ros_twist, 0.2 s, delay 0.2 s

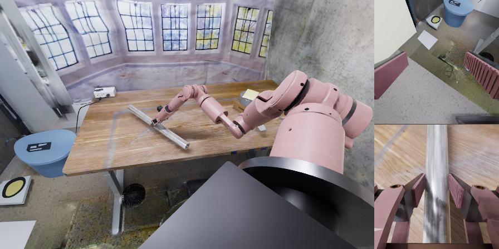R 693 -451 76, 59 17 -79, 6 -98 -17, 36. L 569 444 -11, 73 0 -69, 0 -100 -1, 81. Base. Head -45 41. Camera 40 -42 724, 53 -53 -66, -71 -71 0

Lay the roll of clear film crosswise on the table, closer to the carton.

right_twist: {linear: {x: -0.067, y: -0.035, z: 0.039}, angular: {x: -0.13, y: -0.01, z: 0.67}}
right_gripper: {position: 0.022}
left_twist: {linear: {x: 0.000, y: 0.000, z: 0.000}, angular: {x: 0.00, y: 0.00, z: 0.00}}
left_gripper: {position: 0.081}
cmd_vel: {linear: {x: 0.000, y: 0.000}, angular: {z: 0.00}}
head: {pan: 0.00, tilt: 0.00}
